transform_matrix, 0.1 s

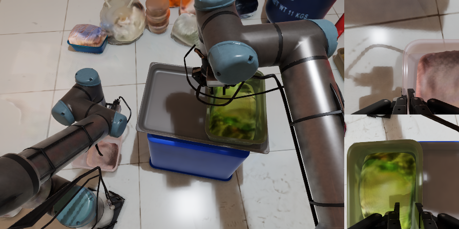R 420 3 418, 4 -20 -98, -20 96 -20, 28. L 297 401 59, -22 -4 -97, -95 -21 22, 5. Camera 7 9 1016, 43 14 -89, 33 -94 1
right matrix: -0.980 -0.197 0.036 0.420 -0.200 0.960 -0.197 0.003 0.004 -0.200 -0.980 0.418; gripper: 0.028
left matrix: 0.212 -0.952 -0.220 0.297 -0.977 -0.208 -0.043 0.401 -0.005 0.224 -0.975 0.059; gripper: 0.005

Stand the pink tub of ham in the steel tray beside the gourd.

right matrix: -0.980 -0.195 0.042 0.449 -0.200 0.960 -0.196 -0.079 -0.002 -0.201 -0.980 0.449; gripper: 0.069
left matrix: 0.212 -0.952 -0.220 0.297 -0.977 -0.208 -0.043 0.401 -0.005 0.224 -0.975 0.070; gripper: 0.000
